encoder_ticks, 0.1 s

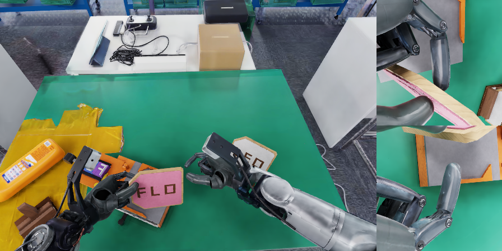R joints -40 -26 67 -85 -40 -4 10, 395 -33 202, -23 93 -28, 92 11 -38, 27, tips 75 130 61, 54 129 143, 33 95 74, 11 104 76, -11 113 68. L joints -10 22 -38 -104 40 21 24, 367 99 198, 21 -98 -2, -89 -19 41, 9, tips 42 -128 76, 6 -122 141, -10 -96 73, -31 -98 75, -50 -97 68. Camera 153 -23 734, 59 -2 -81, -2 -100 1
1591,1750,2806,1086,1594,2001,2160,27,75,130,61,54,129,143,33,95,74,11,104,76,-11,113,68,1939,2294,1612,861,2503,2285,2324,9,42,-128,76,6,-122,141,-10,-96,73,-31,-98,75,-50,-97,68

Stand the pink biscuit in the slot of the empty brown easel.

1591,1702,2793,1065,1579,2023,2154,33,75,130,61,54,128,142,33,95,74,11,104,76,-11,113,68,1939,2294,1612,861,2503,2285,2324,8,42,-128,76,6,-122,141,-10,-96,73,-31,-98,75,-50,-97,68
